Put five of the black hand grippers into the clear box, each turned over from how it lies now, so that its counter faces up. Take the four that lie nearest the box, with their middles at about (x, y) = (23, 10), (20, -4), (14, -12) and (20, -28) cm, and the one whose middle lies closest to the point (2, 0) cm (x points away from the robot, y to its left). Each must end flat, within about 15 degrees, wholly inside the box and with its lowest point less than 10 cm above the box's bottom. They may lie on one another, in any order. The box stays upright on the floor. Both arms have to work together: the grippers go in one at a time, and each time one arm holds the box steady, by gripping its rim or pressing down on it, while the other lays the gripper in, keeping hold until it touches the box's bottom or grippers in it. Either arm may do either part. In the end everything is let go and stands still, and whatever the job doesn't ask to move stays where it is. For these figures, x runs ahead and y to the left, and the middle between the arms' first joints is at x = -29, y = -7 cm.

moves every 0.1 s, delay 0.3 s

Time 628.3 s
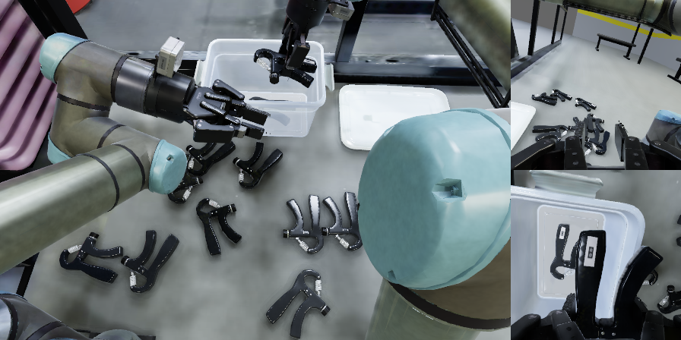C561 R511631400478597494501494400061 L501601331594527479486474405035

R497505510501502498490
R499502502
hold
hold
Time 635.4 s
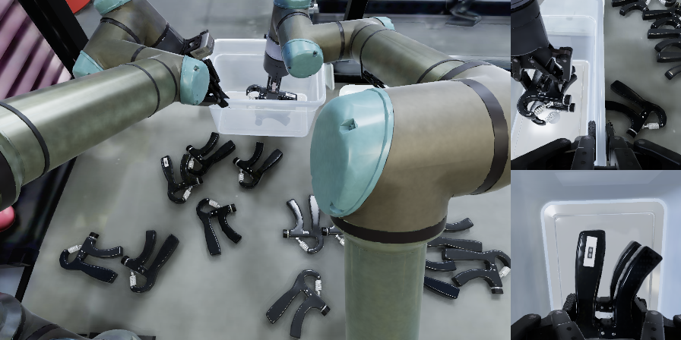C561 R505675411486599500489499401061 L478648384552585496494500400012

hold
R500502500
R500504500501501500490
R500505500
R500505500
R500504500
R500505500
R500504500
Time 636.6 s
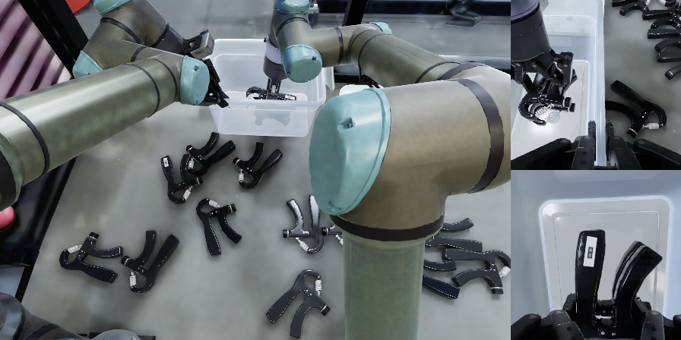C561 R505678411486599501488500401061 L478648384552585496494500400012

R500504500
R500504499
R500503499
R500503499
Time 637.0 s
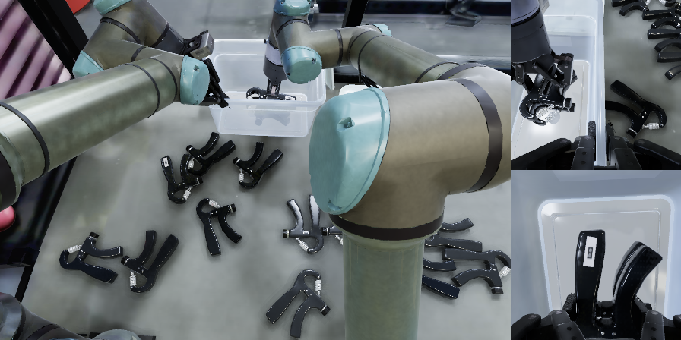C561 R505679411486599501488500401061 L478648384552585496494500400012

R500503500
R500503500
R500502500
hold
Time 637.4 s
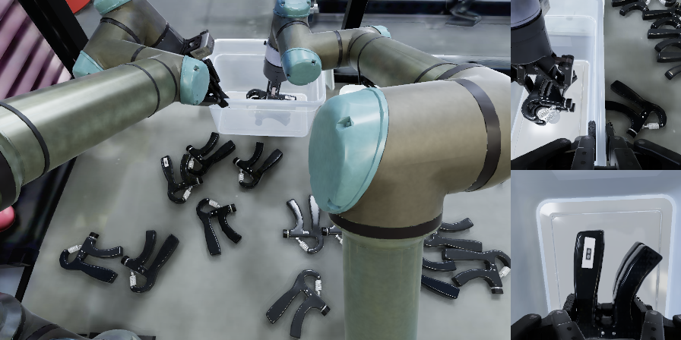C561 R505680411486599501488500401060 L478648384552585496494500400012

hold
hold
hold
R500500499500500499514
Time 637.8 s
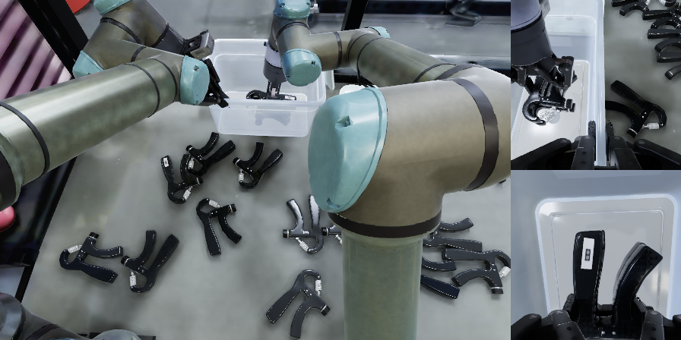C561 R505680411486599501488500401060 L478648384552585496494500400012

R500500498499500499513
R500500498499500499513
R500499499499500500507
hold
hold
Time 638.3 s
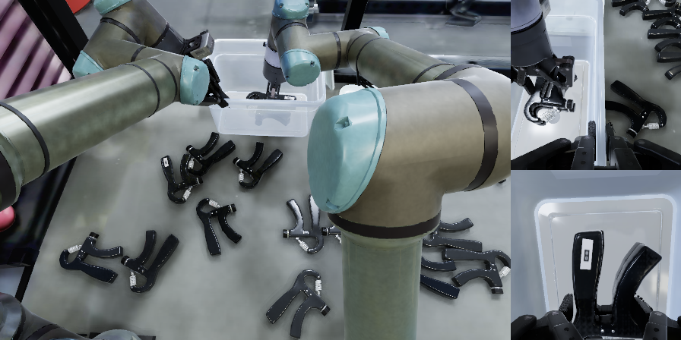C561 R505680411487599501488499401073 L478648384552585496494500400012

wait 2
L500500500500500500524
L500500500500500500524
R501494500 L500494500500500500524
R501488500 L500488500500500500515
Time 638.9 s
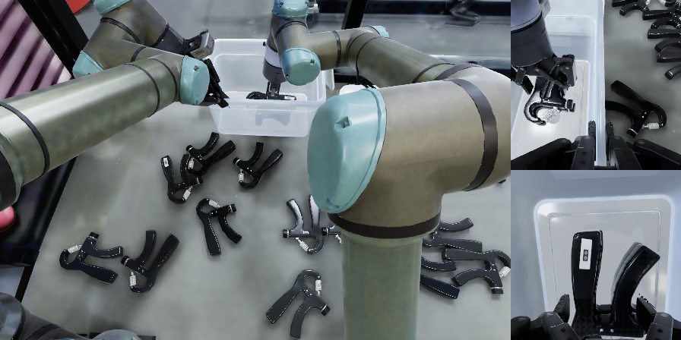C561 R505680411487599500488499401073 L478648384552585496494500400012

R501482500 L500482500
R500480501 L500482500
R500480501 L501482500
R500481501 L501483501
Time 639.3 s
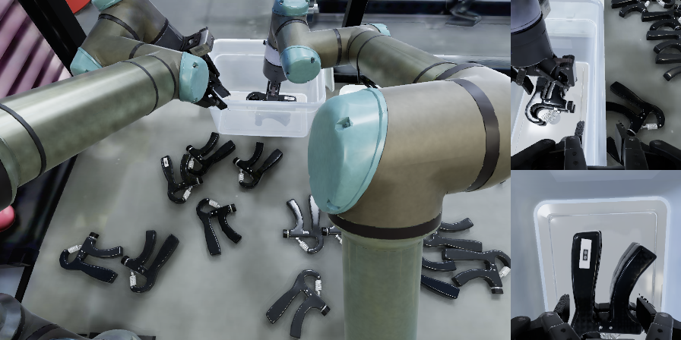C561 R505677410487599500488498401073 L478645384552585496494499400035

R500486501 L500489501
R500492501 L500495500
R500497500
R500497500
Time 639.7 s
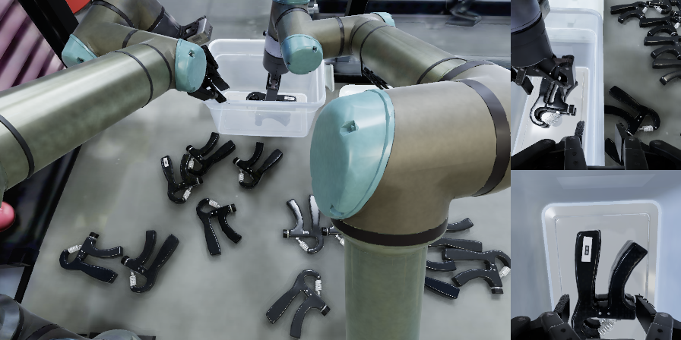C561 R505672411487599500488498401073 L478639384552585496494499400035

R500497500
R500498501
hold
hold
hold
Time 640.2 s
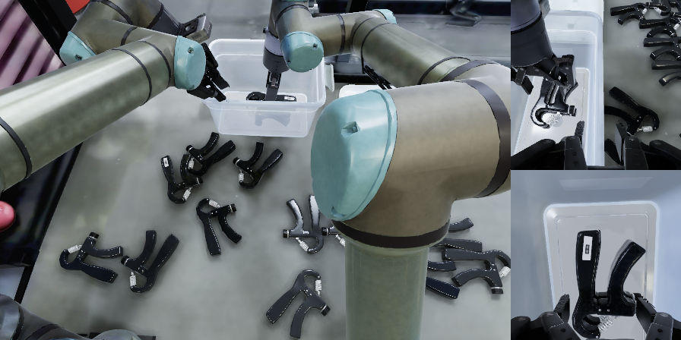C561 R505671411487599500488499401073 L478639384552585496494499400035

R511481501501499498500
R536440501501497492500
R559402496500495487500
R556407493499496488500
R531449493499498494500
R509487498
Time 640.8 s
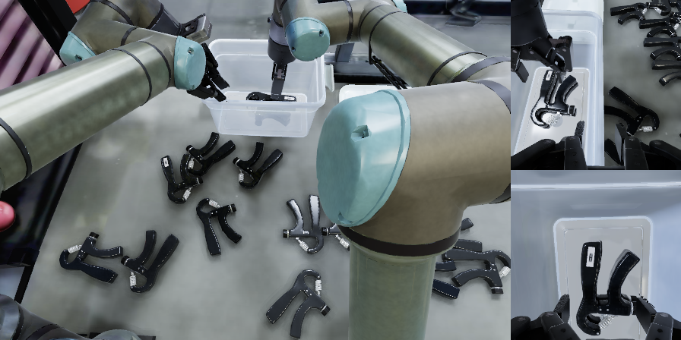C561 R515653411494600501491500400073 L478639384552585496494499400035

hold
hold
hold
L504498487504504502500
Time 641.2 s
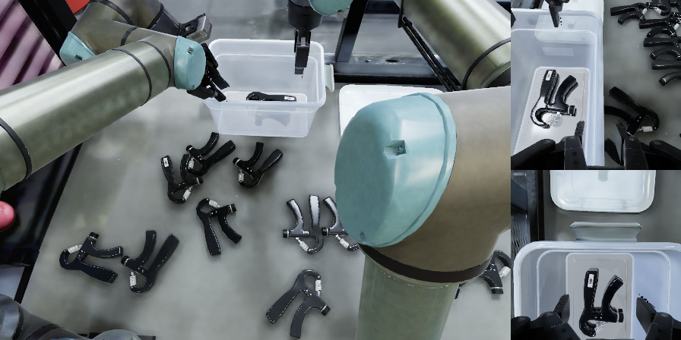C561 R523640409500600500493500400073 L478639384552585496494499400035

L510496458511513506500
L513496433518521510500
L509498438516520510500
L504499467509511506500
L501500491502503502500
hold
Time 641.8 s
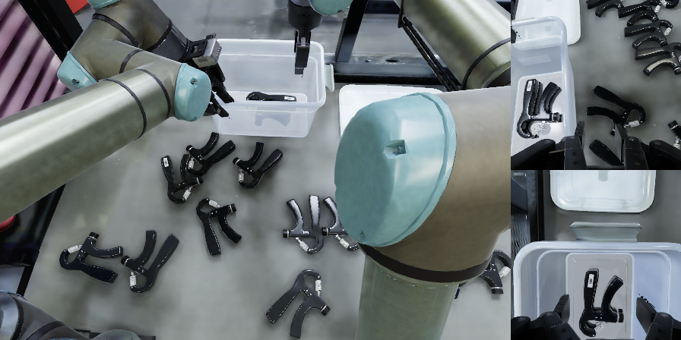C561 R523641409500600500493500400073 L481638365544590502474515405035

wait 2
L501503501501501500500
L503510503504505502500
L506520507509511505500
L509530510514517508500
L511536512518521510500
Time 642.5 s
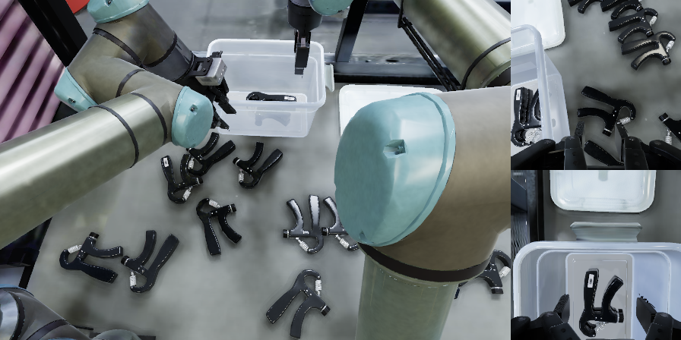C561 R523641409500600500493500400073 L481638363542591503469518406035

L513541513520525513500
L515543514522528515500
L517544514524530517500
L517542512525531518500
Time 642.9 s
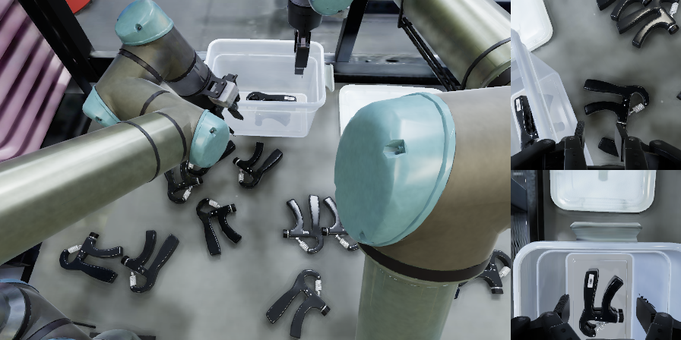C561 R523641409500600500493500400073 L485650367533593513446530422035

L516538510525532519500
L514533508523531520500
L513528505522529520500
L512522503521526520500
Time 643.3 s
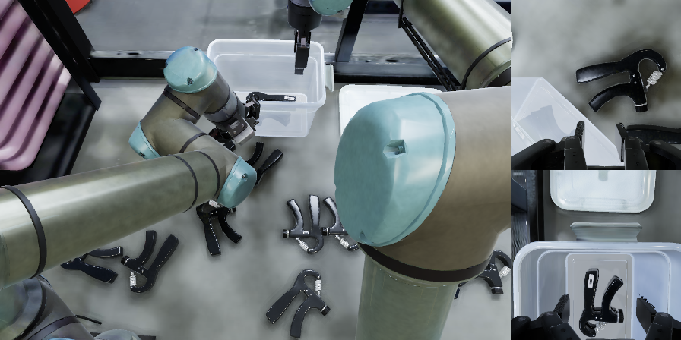C561 R523641409500600500493500400073 L491665372521592532415533460035

L510517501520524519500
L508513500517520517500
L506509498513516514500
L504506498510512510500
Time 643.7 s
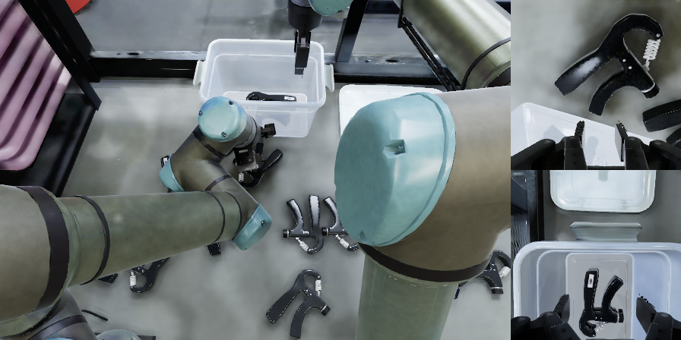C561 R523641409500600500493500400073 L496673374513585551401516499035

L502503499506507507500
L500503500503503503500
hold
hold
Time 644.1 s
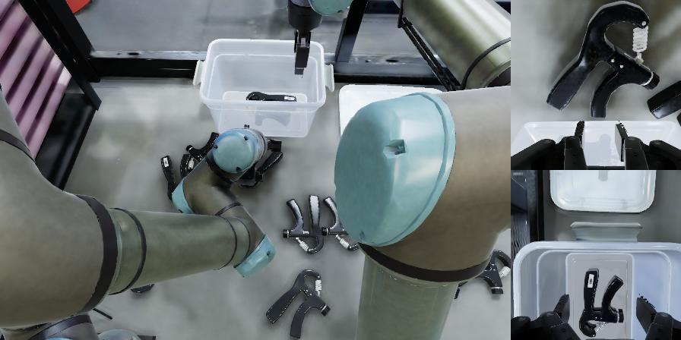C561 R523641409500600500493500400073 L497675373511579560401501517035

hold
hold
L500505501
L501508502
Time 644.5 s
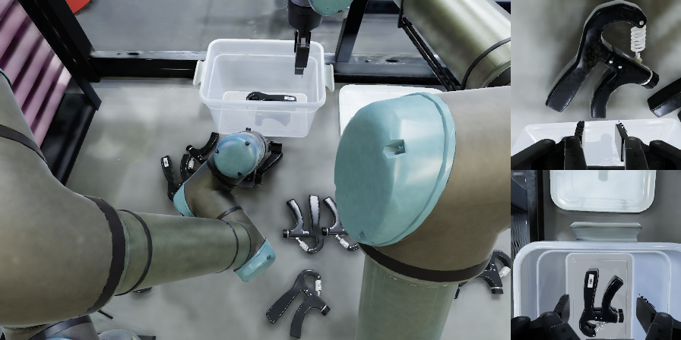C561 R523641409500600500493500400073 L497676373511579561401500517035

L501510502
L501509502
L501508502
L501508502
L501507502
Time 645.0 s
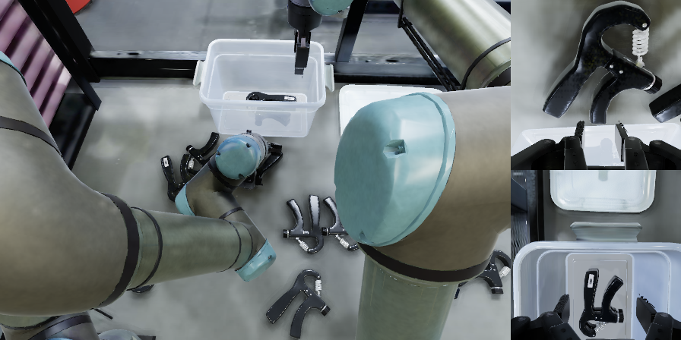C561 R523641409500600500493500400073 L497679374511579561401500517035

L501506502
L501505502
L501504502
L501504501
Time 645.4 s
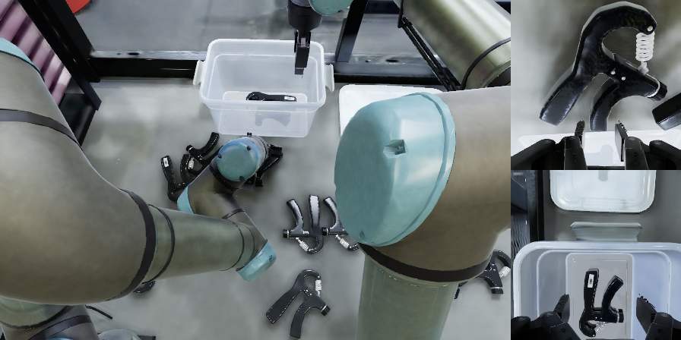C561 R523641409500600500493500400073 L497682374510579561401500517035

L501504501
L501503501
L501503502
L501502502
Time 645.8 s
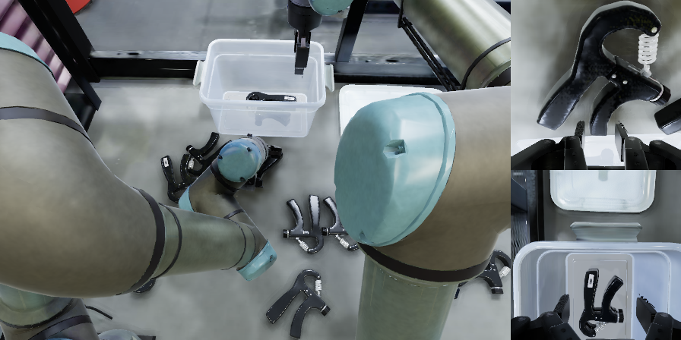C561 R523641409500600500493500400073 L498683374510579561401500517035

L501503501
L501502501
L501503501
L501502501
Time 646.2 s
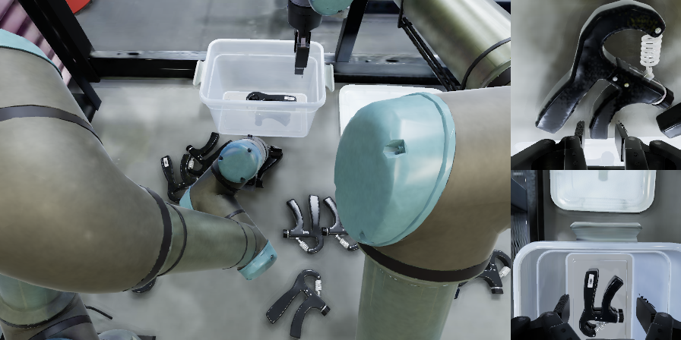C561 R523641409500600500493500400073 L498684375510579561401500517035

L501502501
L501502501
L501503501
L500503501500500501500
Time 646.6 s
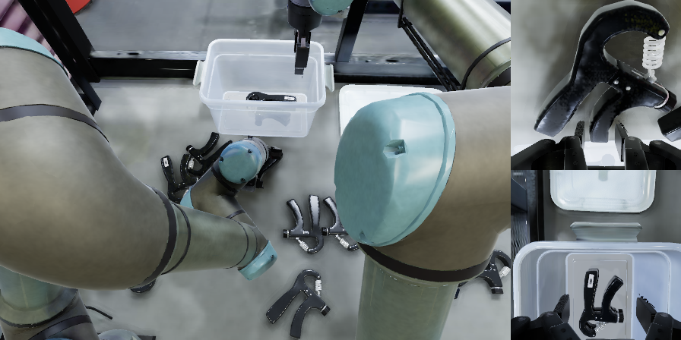C561 R523641409500600500493500400073 L498685375510579561401500517035

L500502501
hold
hold
hold
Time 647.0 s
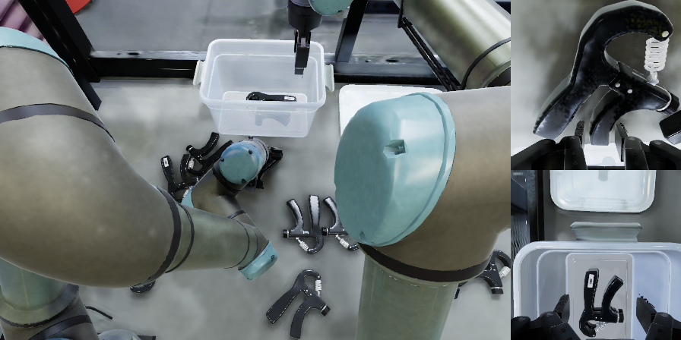C561 R523641409500600500493500400073 L498686375510579560401499517035

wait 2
L501500500500500500465
L501500500500500500465
L501500500500500500465
L500500500500500500476
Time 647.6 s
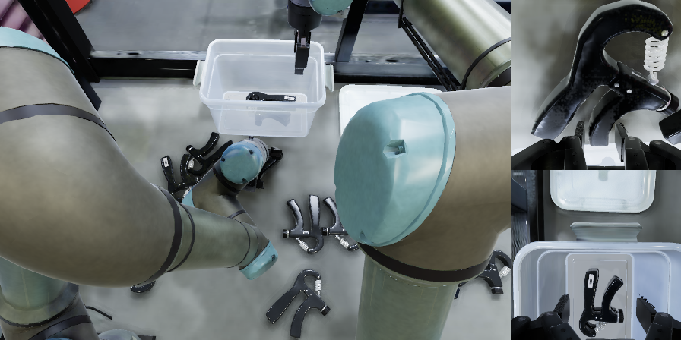C561 R523641409500600500493500400073 L498686375510579561401499517035

L500500500500500500476
L500500500500500500476
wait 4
L500494500
L500488500
L500483499
L500481500
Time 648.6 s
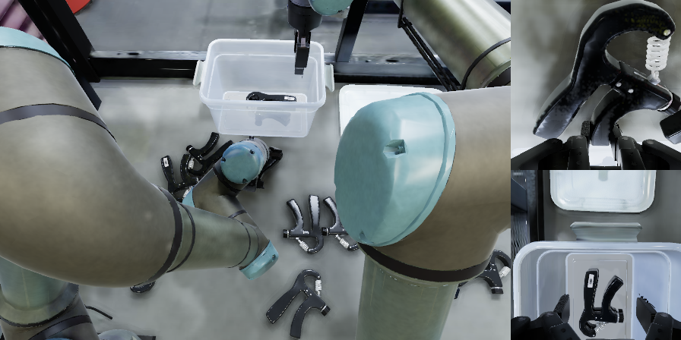C561 R523641409500600500493500400073 L498686375510579561401499517025

L500481500
L500481500
L500487500
L500493500
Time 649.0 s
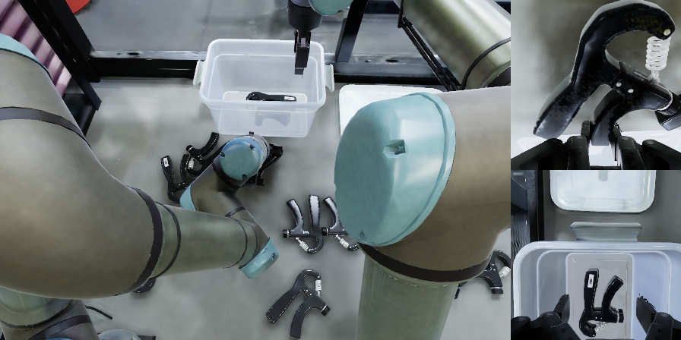C561 R523641409500600500493500400073 L498680375510579560402499517025

L500498500
L500498500
L500498500
hold
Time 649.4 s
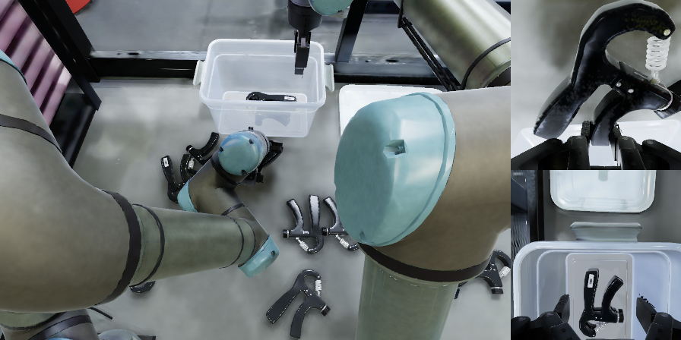C561 R523641409500600500493500400073 L498677375510579560401499517025

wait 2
L500500500499500499490
L501500499498499496490
L503500497496496493490
L505498495494494489490
L505498493491491486490
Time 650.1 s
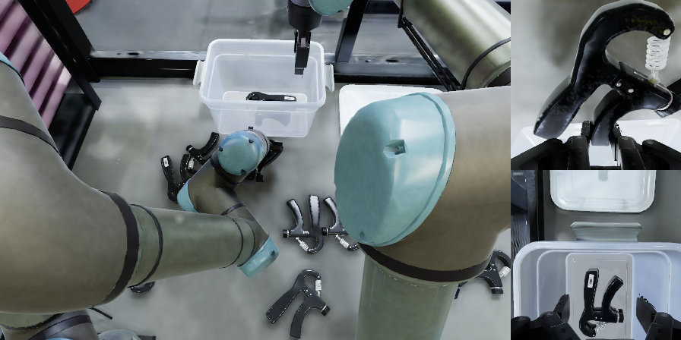C561 R523641409500600500493500400073 L498677375511580560401500517025

L507496492489490482490
L508495490487487480490
L510492488486486478490
L510489486483484476490
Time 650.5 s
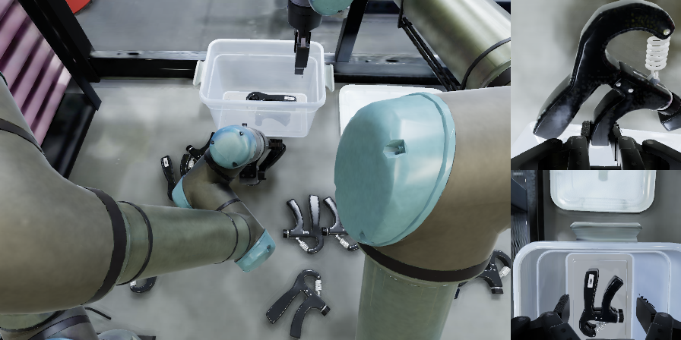C561 R523641409500600500493500400073 L500677372518583553402518506025

L511485484481484475490
L511481482478483474490
L512476481477482474490
L511472480475482473490
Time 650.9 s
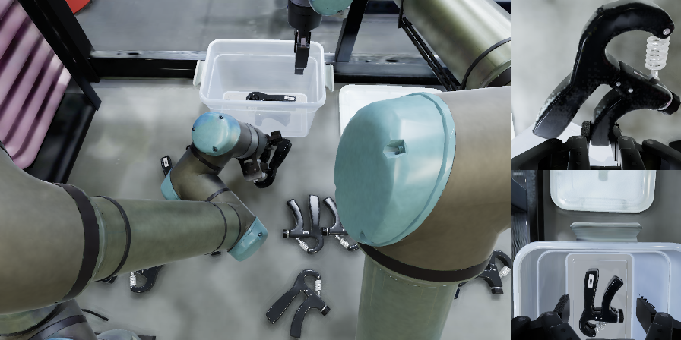C561 R523641409500600500493500400073 L503673367534585541412544482025

L510467478473482474490
L508464477471483475490
L507459476470484476490
L505456476470485477490
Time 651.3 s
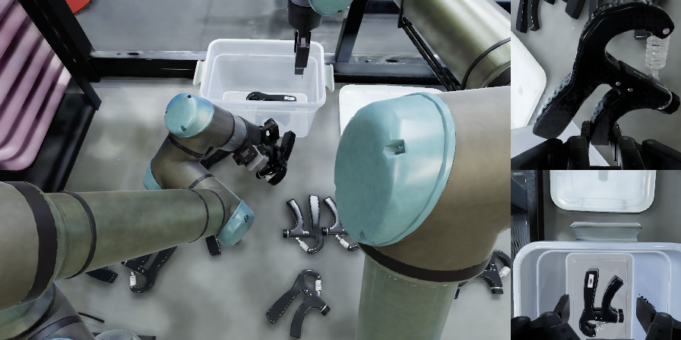C561 R523641409500600500493500400073 L508664360555580525437559449025

L503453476469486478490
L500452476468488480490
L498451476469490481490
L496449477470491483490
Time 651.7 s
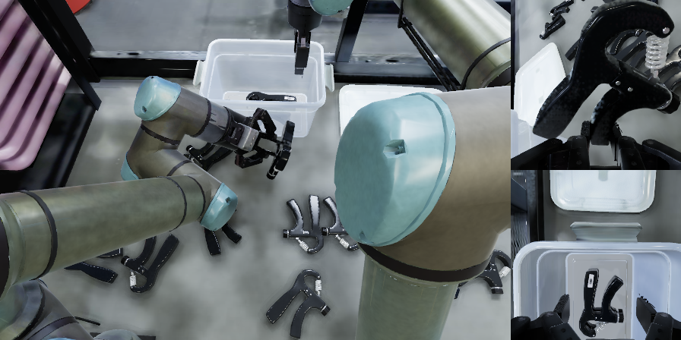C561 R523641409500600500493500400073 L510648351573568508466547418025

L494450477471493485490
L491453478472495486490
L491456480475496488490
L490459482477497490490
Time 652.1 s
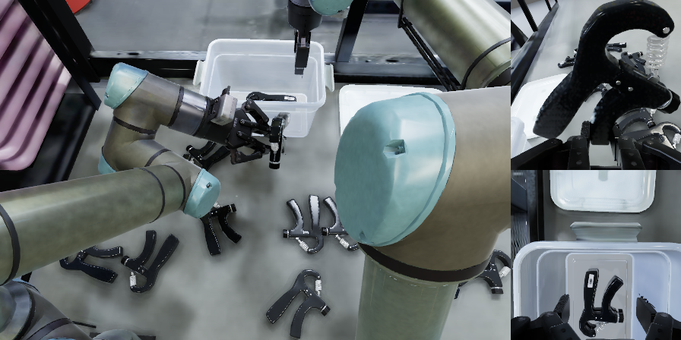C561 R523641409500600500493500400073 L509631342586551495484516403025

L490464483480499492490
L490469485482500493490
L492475489486500494490
L494481492490500496490
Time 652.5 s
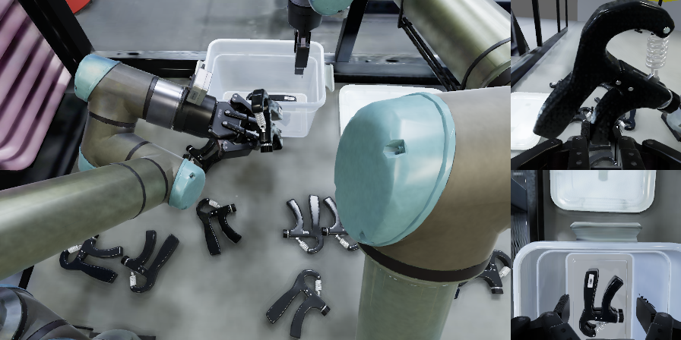C561 R523641409500600500493500400073 L505616335592536485488488401025

L496488496494500497490
L498494498
L499498500
hold
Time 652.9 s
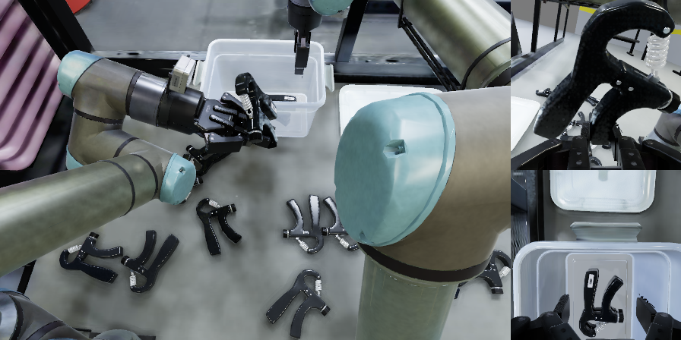C561 R523641409500600500493500400073 L503609331594528480487475404025

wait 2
R500498496500499501500
R500495486498497504500
R499490471495494509500
R498483455493491514500
R495477442492488520500
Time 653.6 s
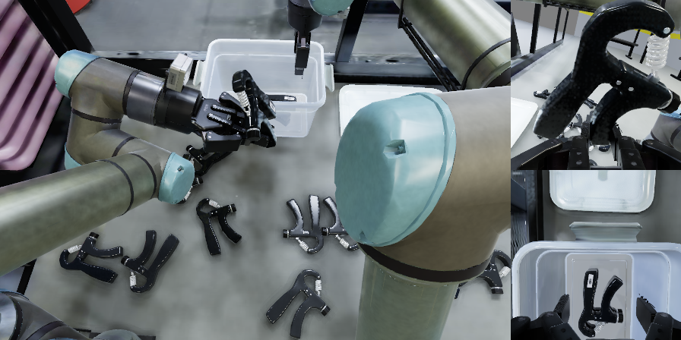C561 R523641407498600499494499400073 L502608331594527480487474404025

R492471432492487525500
R487465425494487529500
R483460422496488532500
R479455422500490534500
